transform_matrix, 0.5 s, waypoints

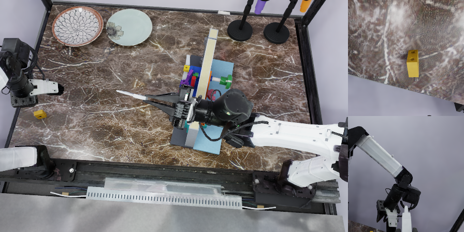R 113 37 377, 4 96 27, 85 -18 49, 8. L 200 455 132, 5 21 -98, -95 -29 -11, 32. Camera -156 -26 926, 39 1 -92, 6 -100 2
right matrix: -0.521 0.853 0.043 0.113 -0.212 -0.178 0.961 0.037 0.827 0.491 0.273 0.377; gripper: 0.008
left matrix: 0.301 -0.952 0.050 0.200 -0.936 -0.285 0.205 0.455 -0.181 -0.109 -0.977 0.132; gripper: 0.032

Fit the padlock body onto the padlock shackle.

right gripper: 0.000
left matrix: 0.163 -0.986 -0.047 0.198 -0.952 -0.169 0.255 0.467 -0.259 0.003 -0.966 0.133; gripper: 0.030
